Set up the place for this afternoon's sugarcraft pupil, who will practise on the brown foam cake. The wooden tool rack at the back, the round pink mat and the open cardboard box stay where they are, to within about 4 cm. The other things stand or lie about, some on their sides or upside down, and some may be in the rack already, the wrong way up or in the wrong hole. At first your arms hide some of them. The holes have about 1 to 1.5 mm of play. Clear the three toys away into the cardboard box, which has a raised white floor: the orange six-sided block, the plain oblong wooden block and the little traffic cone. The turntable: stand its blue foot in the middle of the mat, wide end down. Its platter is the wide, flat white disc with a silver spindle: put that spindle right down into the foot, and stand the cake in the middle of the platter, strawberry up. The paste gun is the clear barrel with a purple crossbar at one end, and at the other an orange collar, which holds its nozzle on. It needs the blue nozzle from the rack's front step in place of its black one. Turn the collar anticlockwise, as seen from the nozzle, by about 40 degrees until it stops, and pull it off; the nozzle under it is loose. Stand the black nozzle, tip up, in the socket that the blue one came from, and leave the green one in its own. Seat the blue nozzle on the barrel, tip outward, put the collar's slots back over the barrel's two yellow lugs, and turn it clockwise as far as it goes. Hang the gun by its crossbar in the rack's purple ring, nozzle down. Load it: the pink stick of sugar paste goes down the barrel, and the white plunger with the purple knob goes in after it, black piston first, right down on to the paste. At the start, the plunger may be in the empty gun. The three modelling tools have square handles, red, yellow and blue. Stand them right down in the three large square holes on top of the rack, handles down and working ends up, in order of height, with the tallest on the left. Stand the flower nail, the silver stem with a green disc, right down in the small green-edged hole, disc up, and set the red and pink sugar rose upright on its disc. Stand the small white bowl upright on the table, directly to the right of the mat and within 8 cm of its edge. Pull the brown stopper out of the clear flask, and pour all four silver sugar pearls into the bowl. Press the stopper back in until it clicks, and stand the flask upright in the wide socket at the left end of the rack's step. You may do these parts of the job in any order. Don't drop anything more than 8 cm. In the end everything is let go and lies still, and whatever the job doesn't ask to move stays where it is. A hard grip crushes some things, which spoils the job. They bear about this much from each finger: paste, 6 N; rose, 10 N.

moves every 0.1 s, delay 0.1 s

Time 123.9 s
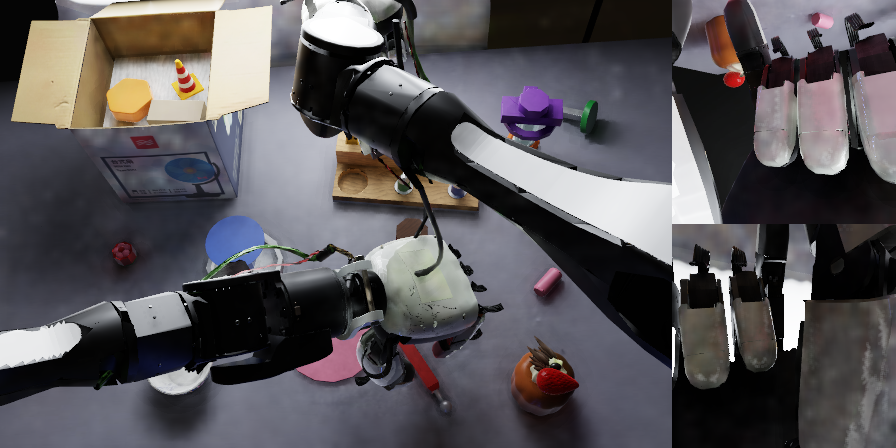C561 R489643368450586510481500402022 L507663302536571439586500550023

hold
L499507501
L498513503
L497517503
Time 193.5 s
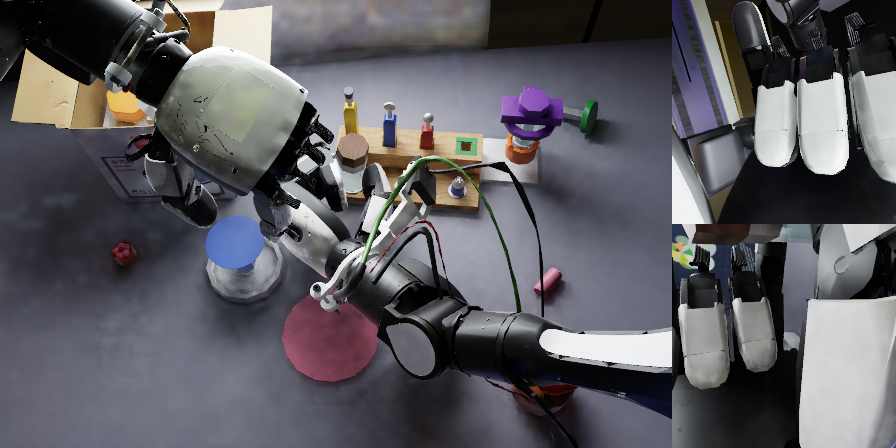C561 R490662357518570569595507469026 L469622320480573435596500471041

R500500502497500496500
R499501503496500496500
R499501503496500496500
R499502503496500496500
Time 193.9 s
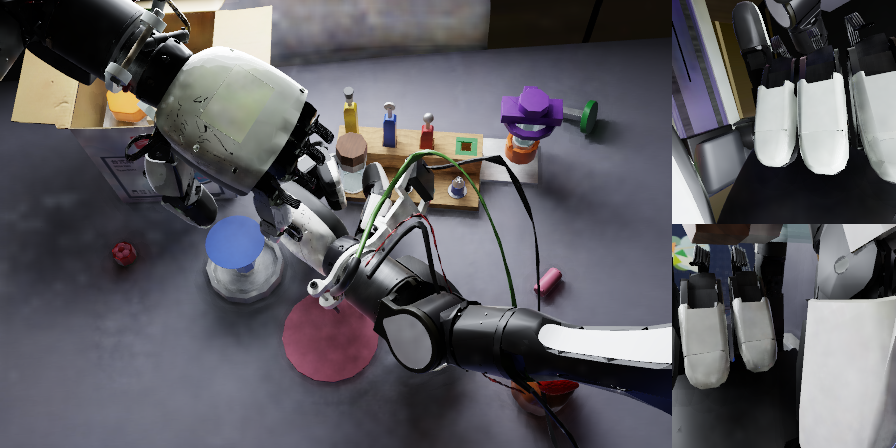C561 R490662357521571567595502468026 L469622320480573435596500471041

R498503502495500496500
R498502502497500497500
hold
hold
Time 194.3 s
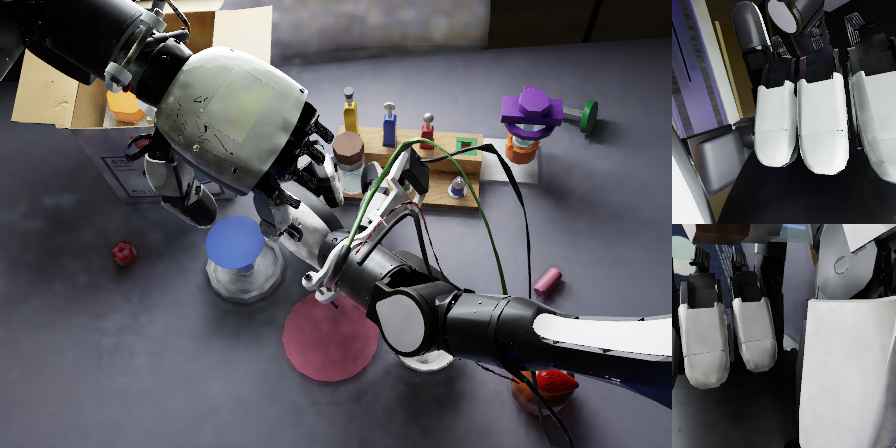C561 R489663358524573564595496469026 L469622320480573435596500471041

hold
hold
R500499500500500500523
R500499500500500500523
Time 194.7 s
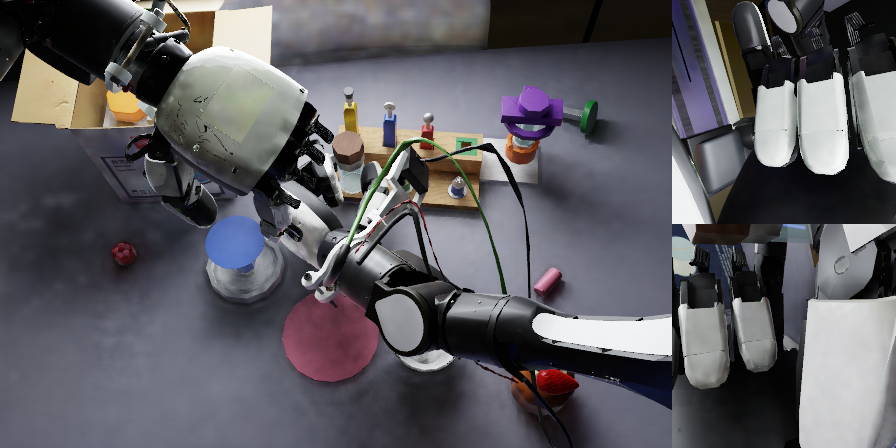C561 R489663358525573564595496468027 L469622320480573435596500471041

R500500500500500500516
R501501500500500500510
R501501500500500500507
R500501500500500500505
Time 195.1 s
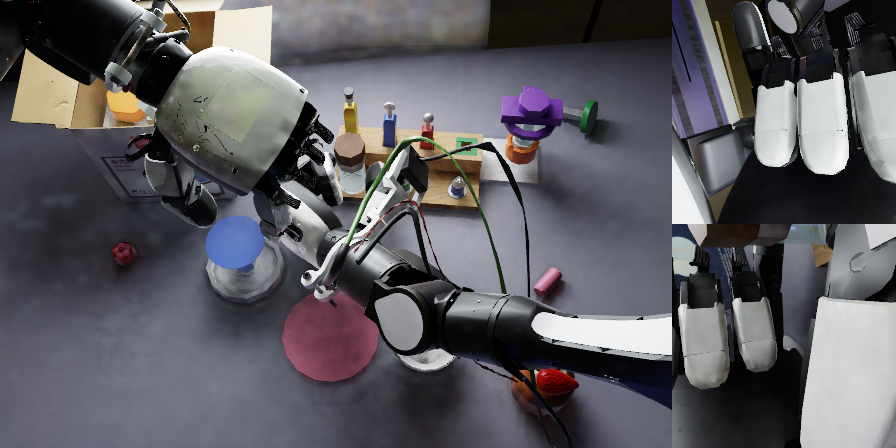C561 R489663358524573564595496468039 L469622320480573435596500471041

hold
hold
R499490496
R498480492
R499478479499497502500
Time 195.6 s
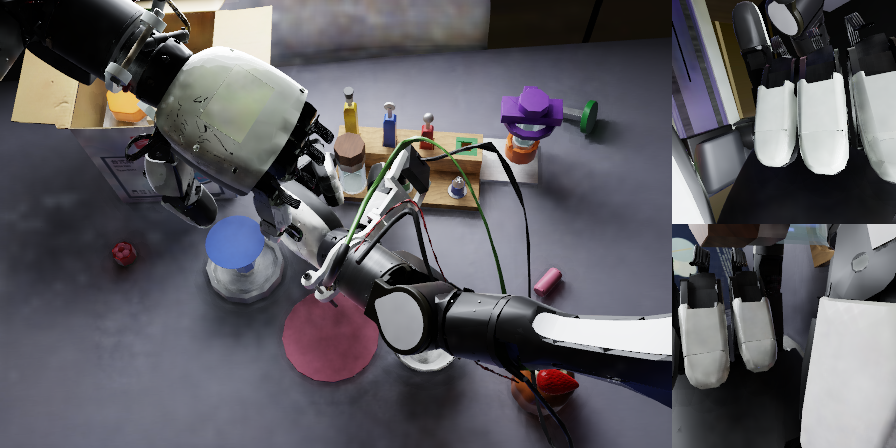C561 R489662357526573563595495468039 L469622320480573435596500471041

R503480470498495503500
R506488473498496502500
R513492473498497501500
R517493470498496501500
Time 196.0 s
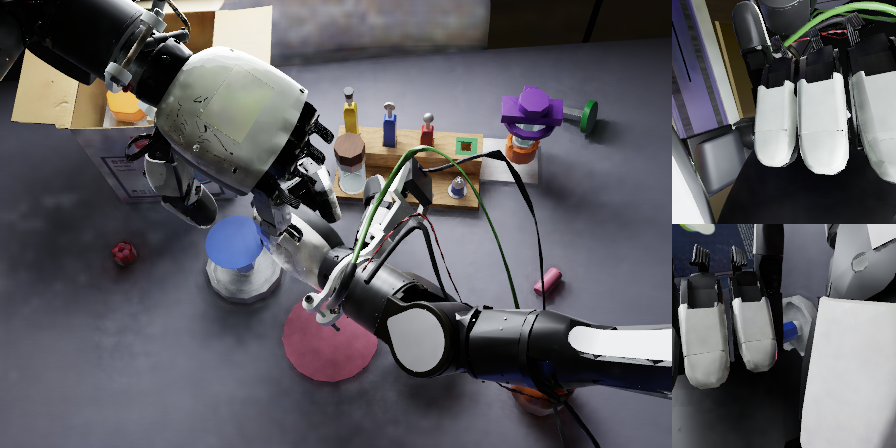C561 R489655348520575563596497473039 L469622320480573435596500471041

R521492467497496501500
R524491468497497501500
R526489469498498501500
R527489471498499500500
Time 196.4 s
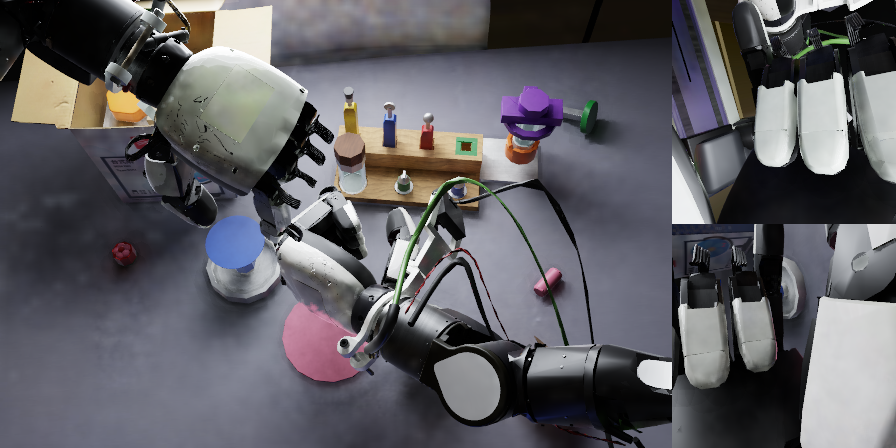C561 R495652336515578561598498478039 L469622320480573435596500471041

R529489472
R530488473498500500500
R531488473
R533487476499501498500 L507501504501495497500
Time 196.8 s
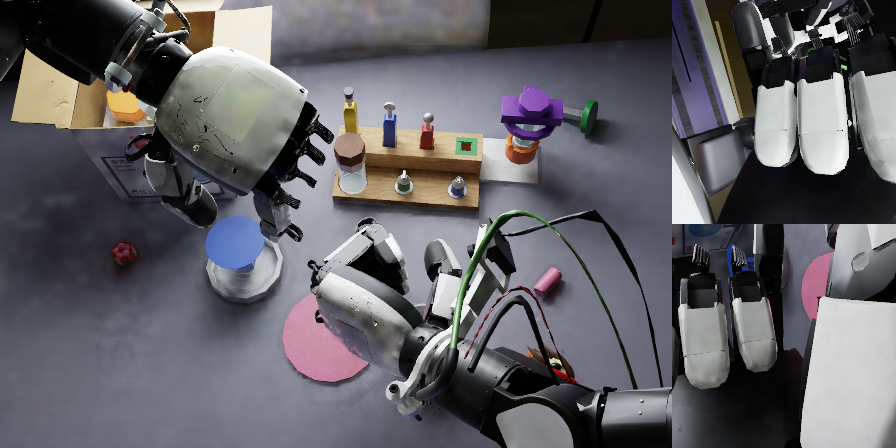C561 R504648325513579560598499480039 L469622320480573435596500471041

R534487478499502497500 L513502508501490495500
R534486479499502498500 L516503510502488495500
R536485482500503498500 L514504510501487495496
R538485486501505496500 L515504510501487495500
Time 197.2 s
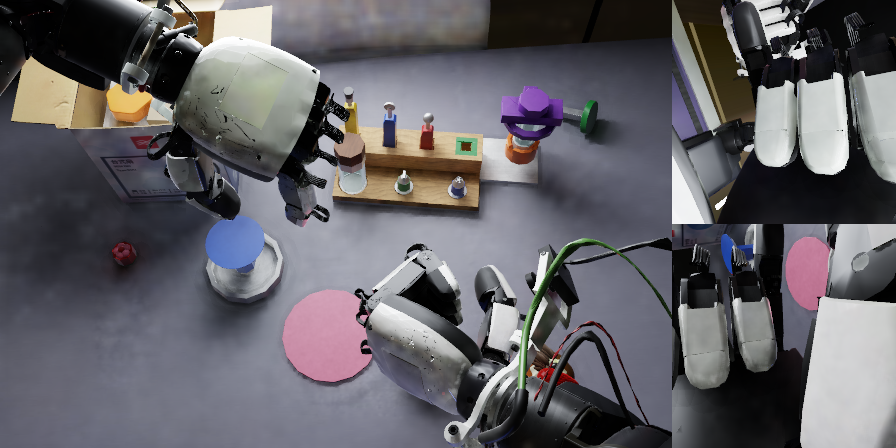C561 R514644316515580558598497479039 L475622323493575435598494483041

R539485489502506496500 L515504510500487495500
R534485504505505498500 L517504511500487495500
R531487518508506499500 L518504512500486495500
R528490524508506499500 L516504511499488496500
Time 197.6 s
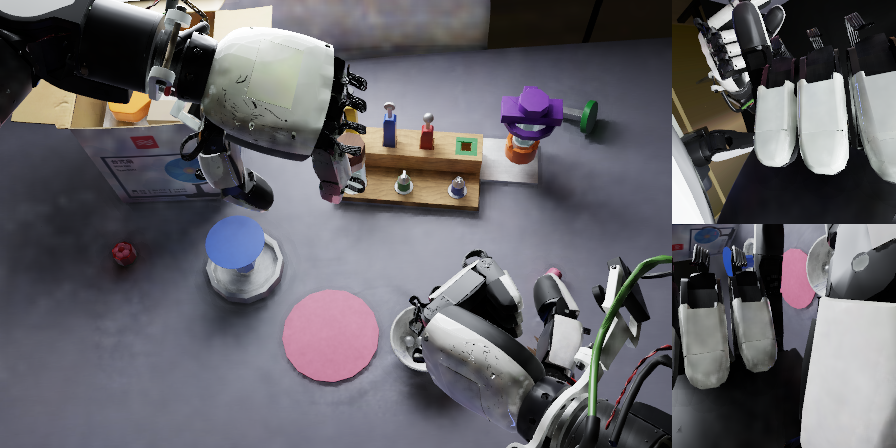C561 R526638313520577560596495473039 L482624327511575435599486501041

R518495515505504499500 L520504512498486496500
R508498506 L525504515498483495500
R503500501 L529505517497482494500
L529505517497482494500
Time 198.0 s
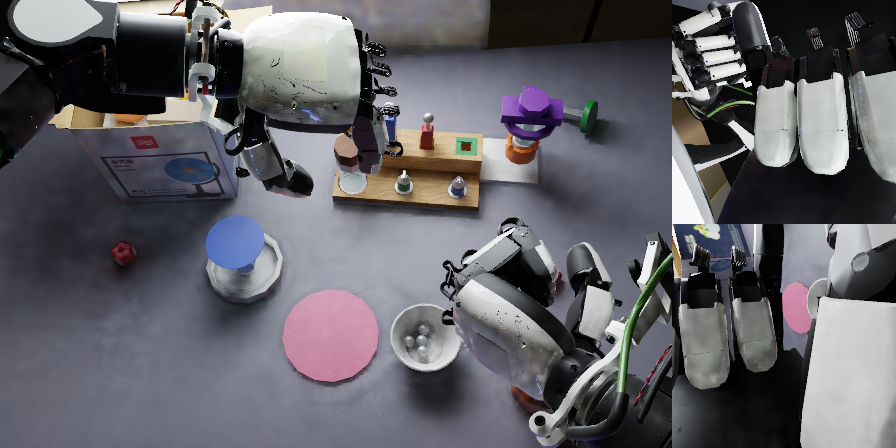C561 R532636318524573564595497468039 L490625333530573438595480522041

L529506517496481495500
L530505516495482495500
L531506517494482495500
L531506517494482496500
